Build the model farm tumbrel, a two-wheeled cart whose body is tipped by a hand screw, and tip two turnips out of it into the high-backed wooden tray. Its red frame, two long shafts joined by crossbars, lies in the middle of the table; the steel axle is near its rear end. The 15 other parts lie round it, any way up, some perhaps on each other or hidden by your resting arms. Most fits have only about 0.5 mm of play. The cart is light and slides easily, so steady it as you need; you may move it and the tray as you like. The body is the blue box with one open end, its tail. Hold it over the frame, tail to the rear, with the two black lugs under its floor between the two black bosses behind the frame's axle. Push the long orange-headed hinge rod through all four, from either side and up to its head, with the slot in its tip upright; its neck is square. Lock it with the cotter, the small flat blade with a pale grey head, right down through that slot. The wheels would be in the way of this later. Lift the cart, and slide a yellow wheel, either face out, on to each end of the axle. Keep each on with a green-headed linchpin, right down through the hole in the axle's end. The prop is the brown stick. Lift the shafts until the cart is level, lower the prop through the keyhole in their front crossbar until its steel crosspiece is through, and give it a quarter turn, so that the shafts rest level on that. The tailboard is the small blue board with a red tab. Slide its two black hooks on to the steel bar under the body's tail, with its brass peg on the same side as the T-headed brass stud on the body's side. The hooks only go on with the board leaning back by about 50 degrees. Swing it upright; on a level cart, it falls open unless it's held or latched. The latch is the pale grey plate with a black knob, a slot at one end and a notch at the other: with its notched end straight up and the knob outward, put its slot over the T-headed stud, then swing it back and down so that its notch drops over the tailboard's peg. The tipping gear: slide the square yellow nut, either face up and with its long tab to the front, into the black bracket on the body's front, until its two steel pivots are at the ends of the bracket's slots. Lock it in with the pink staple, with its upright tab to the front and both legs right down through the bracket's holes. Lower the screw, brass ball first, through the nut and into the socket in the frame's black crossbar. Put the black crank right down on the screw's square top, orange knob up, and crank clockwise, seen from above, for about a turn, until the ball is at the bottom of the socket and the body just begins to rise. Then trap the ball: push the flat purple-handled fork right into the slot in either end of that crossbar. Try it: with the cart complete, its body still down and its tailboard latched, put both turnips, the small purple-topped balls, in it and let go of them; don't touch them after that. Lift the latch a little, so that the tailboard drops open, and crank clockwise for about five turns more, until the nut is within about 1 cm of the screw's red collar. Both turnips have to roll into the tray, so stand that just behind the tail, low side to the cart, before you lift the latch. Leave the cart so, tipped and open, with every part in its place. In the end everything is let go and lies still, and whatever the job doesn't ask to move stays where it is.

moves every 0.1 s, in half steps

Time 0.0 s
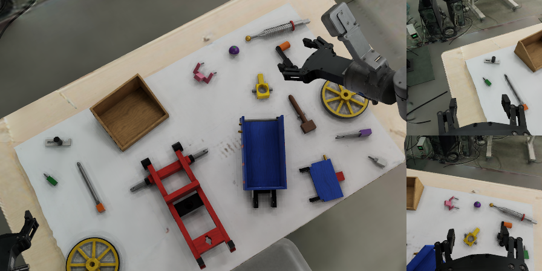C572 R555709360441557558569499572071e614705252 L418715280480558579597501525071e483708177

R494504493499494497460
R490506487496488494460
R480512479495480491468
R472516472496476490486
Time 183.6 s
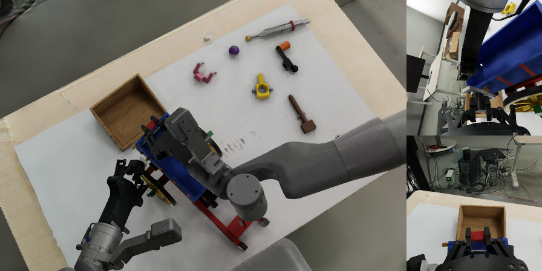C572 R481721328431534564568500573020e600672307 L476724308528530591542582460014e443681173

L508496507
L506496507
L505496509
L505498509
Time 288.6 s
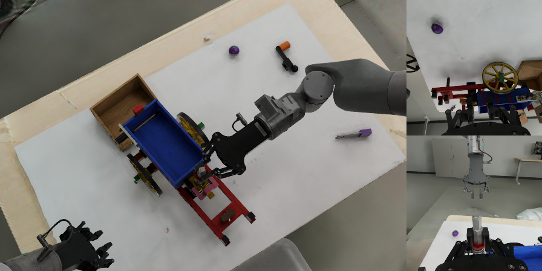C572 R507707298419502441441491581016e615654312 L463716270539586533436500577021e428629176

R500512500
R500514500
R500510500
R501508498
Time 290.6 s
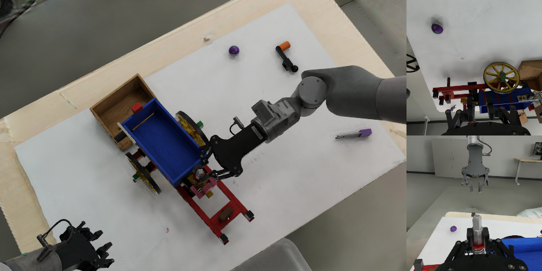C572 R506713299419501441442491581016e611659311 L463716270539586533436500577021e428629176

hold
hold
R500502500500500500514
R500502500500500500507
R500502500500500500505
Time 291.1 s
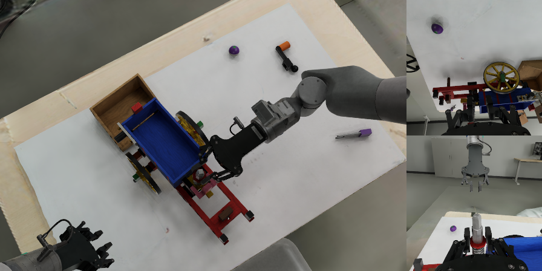C572 R506714299419501441442491581023e611659311 L463716270539586533436500577021e428629176

R501500498
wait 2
R504496501
R507494505
R515488512
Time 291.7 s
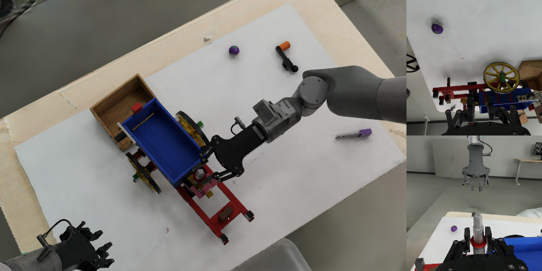C572 R507713299419500441441491580023e612659311 L463716270539586533436500577021e428629176

R517482516
R524478520
R528474522
R520486521498502493500
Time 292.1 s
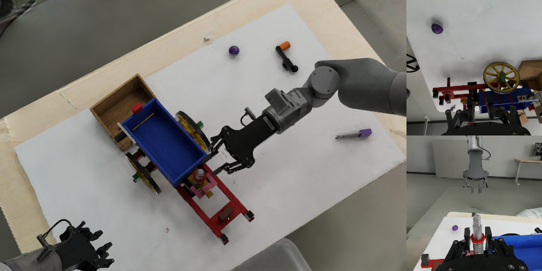C572 R512709303419501441441492581023e616656310 L463716270539586533436500577021e428629176

R509498514499504487500
R510506517498504478500
R515508523496506473500
R519510533497510471500e531476493
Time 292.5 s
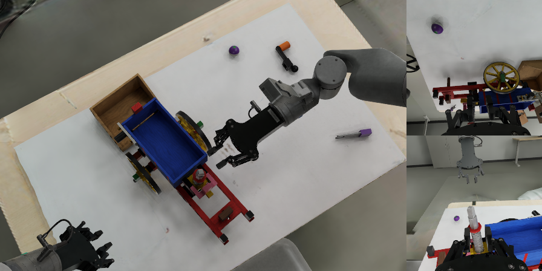C572 R515712307418514444444504583023e620651310 L463716270539586533436500577021e428629176

R522512537495510468500e531476493
R523512544495512468500
R525512545495514468500
R530516549495516468500
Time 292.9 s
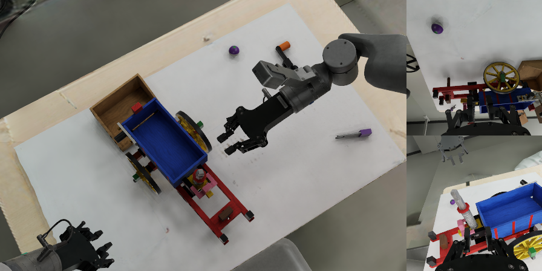C572 R520715315419532451455521587023e625646309 L463716270539586533436500577021e428629176

R531516551497514469500
R532518554497516469500
R533520558497518469500
R535522559497520469500
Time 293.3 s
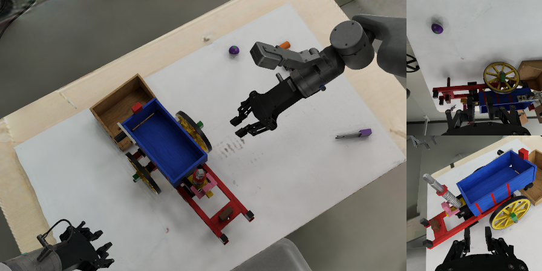C572 R526720326423550459473532591023e627642308 L463716270539586533436500577021e428629176

R535520559497520469500
R537522560497520471500e508498497
R538522562498522471500e505502498
R521512539500514485500
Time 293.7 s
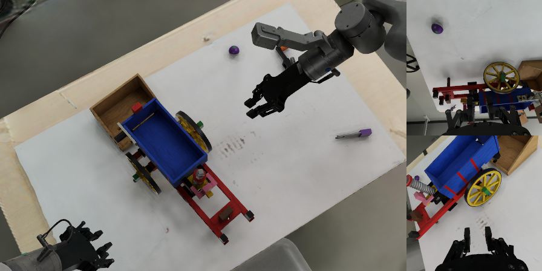C572 R534725337430564468493538592023e628641308 L463716270539586533436500577021e428629176

R522512537500514485500
R531520551498520478500
R519514538500514485500
R519514538500514485500
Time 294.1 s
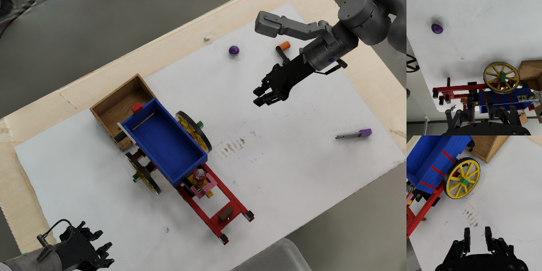C572 R539729345436572476509539592023e627640309 L463716270539586533436500577021e428629176

R529522550500520478500
R519514538501514486500
R518514535500516485500
R528524550500524478500
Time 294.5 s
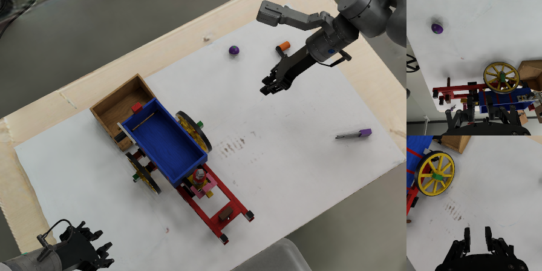C572 R544733354443581484527536589023e625640310 L463716270539586533436500577021e428629176

R520516536501514486500e495510502
R519516533501514486500e495512502
R526524547501526481500
R531528553502528479500
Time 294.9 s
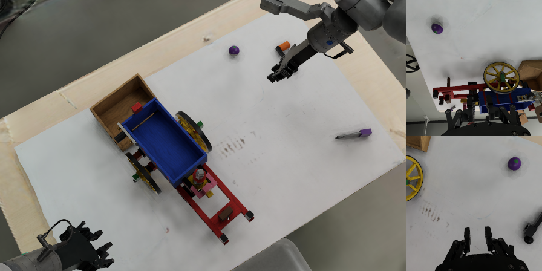C572 R550738364453588493545530584023e622642311 L463716270539586533436500577021e428629176

R529530550504528480500
R528530550504528478500
R526530547504528478500
R522528543507528481500
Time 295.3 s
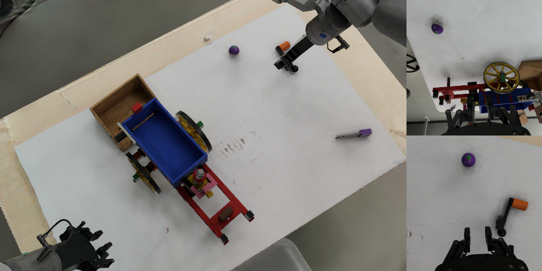C572 R556744375467594506566518573023e618644312 L463716270539586533436500577021e428629176

R518526535506526485500
R511520522502518490500
R506516517504516491500
R508516518506516491500
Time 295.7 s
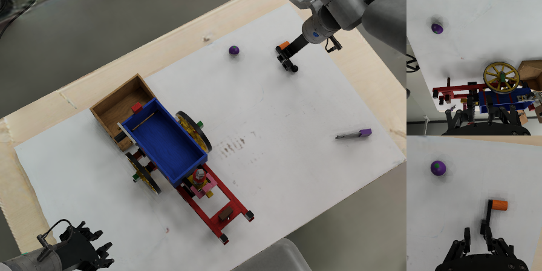C572 R559748380477596513577510563023e615647313 L463716270539586533436500577021e428629176

R507514514503512493500
R506512511502512494500
R503508508501508496500
R502508505501506496500
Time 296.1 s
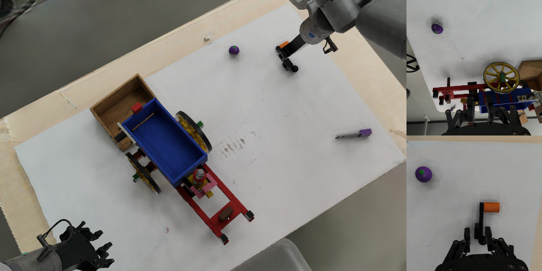C572 R560750383482597517582506557023e613649313 L463716270539586533436500577021e428629176

R502508507504508495500
R502508507504508495500
R500508506501508496500
R500506506501508496500
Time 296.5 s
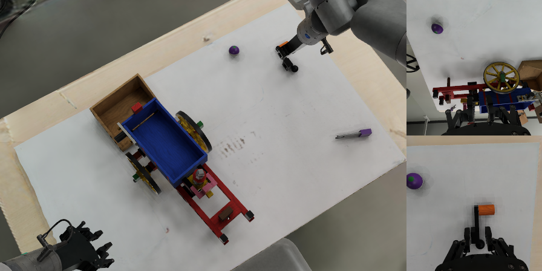C572 R561752384487597520586501551023e612650313 L463716270539586533436500577021e428629176

R499504502
hold
hold
hold
R497508501500498500493
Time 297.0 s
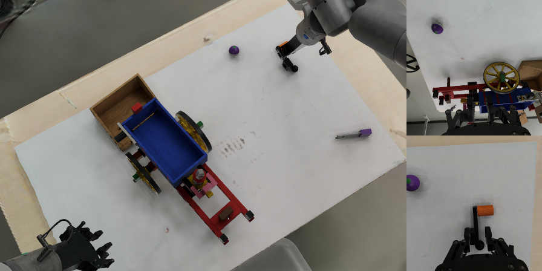C572 R561752385487597520586501551022e611651313 L463716270539586533436500577021e428629176

R495518502500498500493
R497524503500500500495
R499526504
R500524504
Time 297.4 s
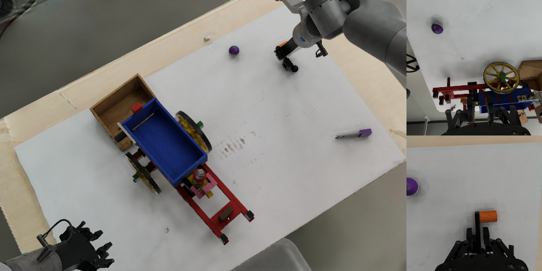C572 R560757385487597521586501551017e608653314 L463716270539586533436500577021e428629176

R499522504
R499518502
R500514500
R502508501
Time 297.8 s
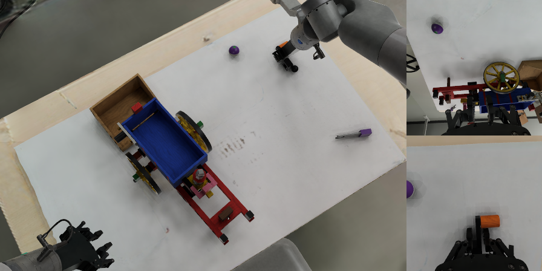C572 R559760386487597520586501551017e605655314 L463716270539586533436500577021e428629176

R501506503
R502504501500500500483
R502502501500500500483
R502500501500500500493
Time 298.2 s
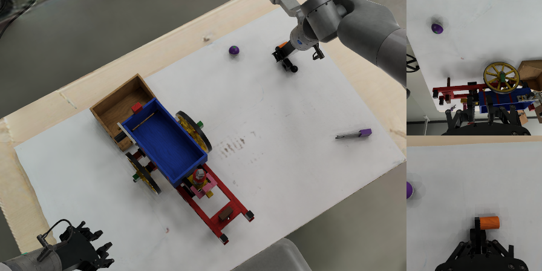C572 R559760386487597520586501551007e605655314 L463716270539586533436500577021e428629176

R502500501500500500494
R502500501500500500494
R502500501500500500494
R502494501
R502488501
R502478501
R501470503
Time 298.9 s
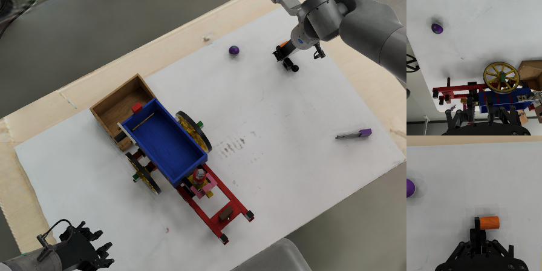C572 R559758386487597520586501551007e606654314 L463716270539586533436500577021e428629176

R501460503
R501456503
R500470504
R499488504
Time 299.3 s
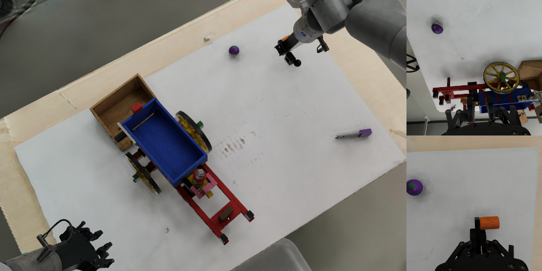C572 R559752386487597520586501551007e610651314 L463716270539586533436500577021e428629176

hold
hold
R497482492500496504494
R491468484501490509494
R488450471503486514494
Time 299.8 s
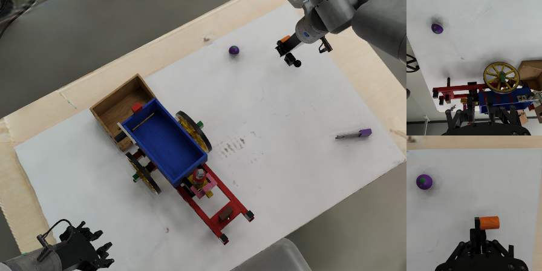C572 R558748383482596520583505555007e615648312 L463716270539586533436500577021e428629176

R480440458506484517494
R475432445509484521494
R470432434513484522494
R469434427515482523494
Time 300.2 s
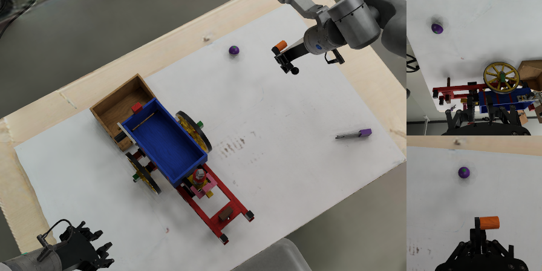C572 R552735371465591524575512566007e630643306 L463716270539586533436500577021e428629176

R468438423515480521494
R469450432514482519494
R471458439512484518494
R476466445511486515494
